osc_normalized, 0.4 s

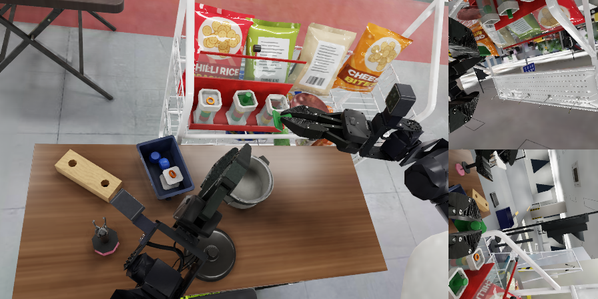R 477 -118 233, 31 94 -11, 93 -32 -19, 14. L 393 7 260, 75 -62 22, -33 -6 94, 56. Camera 157 204 747, 42 -29 -86, -15 -96 25

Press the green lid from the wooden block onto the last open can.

[0.194, -0.248, -0.160, -0.441, 0.094, -0.084, 1.00, -0.099, 0.071, -0.011, 0.452, -0.060, 0.016, -0.19]
